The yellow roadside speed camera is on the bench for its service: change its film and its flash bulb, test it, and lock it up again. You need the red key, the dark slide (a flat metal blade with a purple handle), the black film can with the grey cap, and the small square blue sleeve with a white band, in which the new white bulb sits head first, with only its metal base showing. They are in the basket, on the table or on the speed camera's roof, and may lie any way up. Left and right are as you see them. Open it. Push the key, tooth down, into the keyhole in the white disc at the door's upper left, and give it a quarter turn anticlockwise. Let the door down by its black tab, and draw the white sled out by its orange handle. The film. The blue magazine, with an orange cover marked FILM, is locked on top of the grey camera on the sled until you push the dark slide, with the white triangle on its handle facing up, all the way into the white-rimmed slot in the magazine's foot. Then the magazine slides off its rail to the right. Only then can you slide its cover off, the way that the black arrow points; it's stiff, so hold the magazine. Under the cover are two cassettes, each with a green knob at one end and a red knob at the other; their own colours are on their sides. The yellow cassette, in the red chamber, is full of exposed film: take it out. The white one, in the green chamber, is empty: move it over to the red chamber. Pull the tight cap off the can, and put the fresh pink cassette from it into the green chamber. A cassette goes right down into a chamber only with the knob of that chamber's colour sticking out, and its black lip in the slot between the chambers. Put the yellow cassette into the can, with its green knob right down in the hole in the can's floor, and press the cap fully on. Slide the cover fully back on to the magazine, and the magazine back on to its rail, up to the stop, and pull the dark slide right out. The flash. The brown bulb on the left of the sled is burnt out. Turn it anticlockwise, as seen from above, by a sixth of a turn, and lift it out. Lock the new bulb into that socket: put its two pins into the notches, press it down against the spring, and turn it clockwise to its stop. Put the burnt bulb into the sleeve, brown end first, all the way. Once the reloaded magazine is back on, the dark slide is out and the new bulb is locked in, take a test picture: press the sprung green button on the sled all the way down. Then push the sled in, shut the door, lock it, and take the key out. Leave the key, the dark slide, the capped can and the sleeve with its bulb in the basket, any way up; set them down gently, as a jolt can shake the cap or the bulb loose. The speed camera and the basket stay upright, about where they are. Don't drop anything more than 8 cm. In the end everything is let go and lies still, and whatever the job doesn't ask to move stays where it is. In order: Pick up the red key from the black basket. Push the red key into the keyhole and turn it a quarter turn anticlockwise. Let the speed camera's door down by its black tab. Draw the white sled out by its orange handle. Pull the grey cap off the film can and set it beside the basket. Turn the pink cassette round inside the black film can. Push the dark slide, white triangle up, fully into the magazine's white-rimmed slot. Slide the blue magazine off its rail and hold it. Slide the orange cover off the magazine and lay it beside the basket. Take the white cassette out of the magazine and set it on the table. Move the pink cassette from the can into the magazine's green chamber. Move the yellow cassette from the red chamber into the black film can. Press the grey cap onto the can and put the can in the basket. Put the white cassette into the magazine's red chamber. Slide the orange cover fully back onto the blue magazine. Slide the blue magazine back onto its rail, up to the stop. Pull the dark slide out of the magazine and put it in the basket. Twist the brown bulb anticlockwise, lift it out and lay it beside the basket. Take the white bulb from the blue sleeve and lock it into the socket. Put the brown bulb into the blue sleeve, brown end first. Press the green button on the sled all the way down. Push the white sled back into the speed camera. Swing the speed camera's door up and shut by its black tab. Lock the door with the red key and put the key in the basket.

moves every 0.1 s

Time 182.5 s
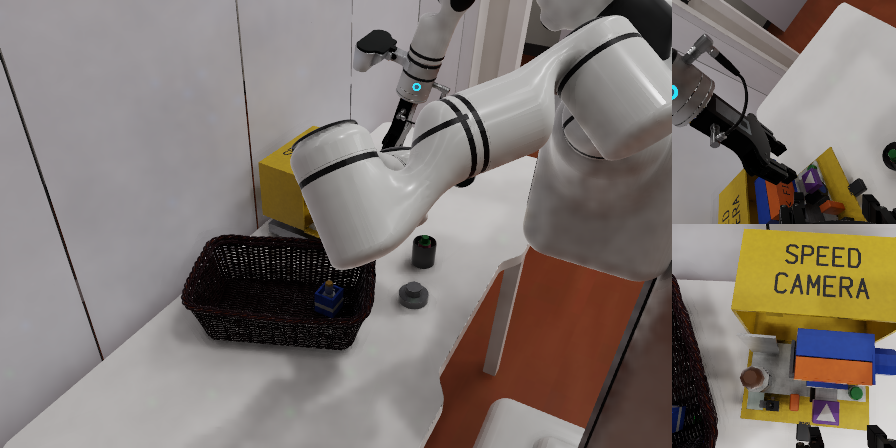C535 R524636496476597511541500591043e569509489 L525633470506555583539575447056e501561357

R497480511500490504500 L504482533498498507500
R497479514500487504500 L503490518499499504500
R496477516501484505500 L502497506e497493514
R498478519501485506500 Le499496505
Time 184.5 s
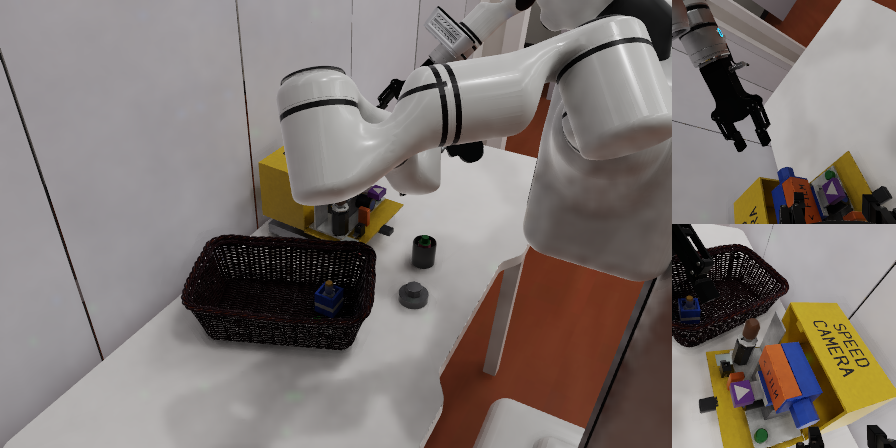C535 R523630523430569483443460572043e599522534 L526629476502557582536576446056e497556369

R502516501508488509500
R501516498508488509500
R502518498508488509500
R501517496509489509500
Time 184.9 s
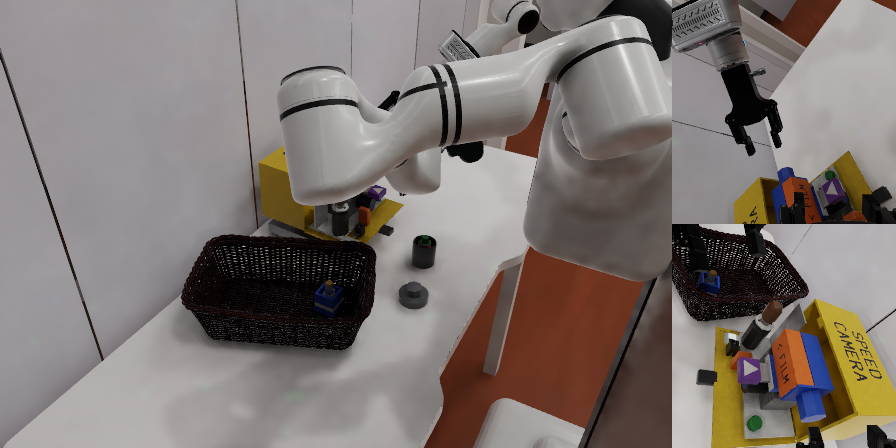C535 R523635523425562479438445556043e599532538 L526629476502557582536576446056e497556369

R502516495508491508500
R501511496504494506500
R499509497503496504500
R497507496503497504500
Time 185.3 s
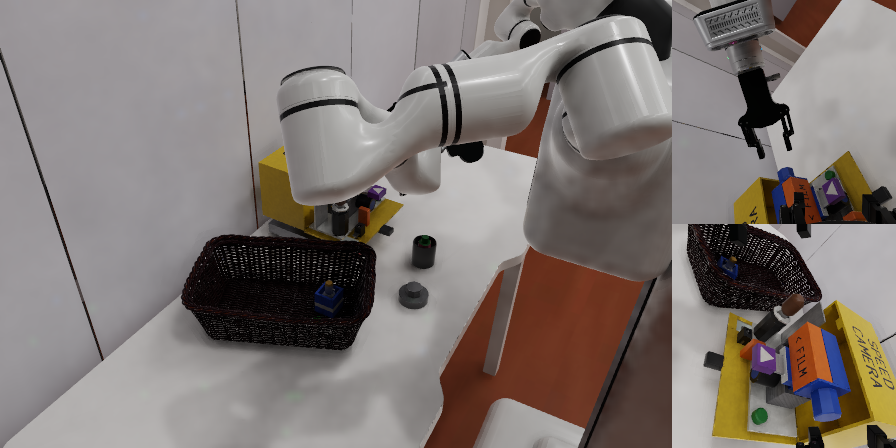C535 R522640521421557476439434543043e600541539 L526629476502557582536576446056e497556369

R497506497502498503500
R498507498502498502500
R498506498503497503500
R498506497502497503500
